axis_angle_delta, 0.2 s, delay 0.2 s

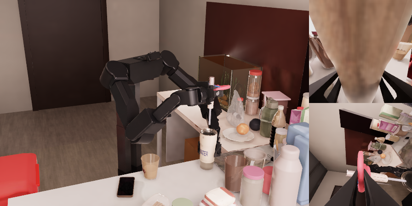R 626 -33 451, 7 100 -3, 22 -4 -97, 13. L 575 14 81, 38 -93 -1, -93 -38 0, 76. Base. Camera 1376 -1250 896, -64 69 -34, 73 68 0

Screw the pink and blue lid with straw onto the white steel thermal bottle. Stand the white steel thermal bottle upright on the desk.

right position: 0.0 -0.1 -0.7; rotation: 0.87 0.48 0.12 0.6; gripper: 0.0
left position: 0.7 0.1 0.1; rotation: 0.38 -0.30 0.87 2.8; gripper: 7.2
base: 0.0 0.0 0.0
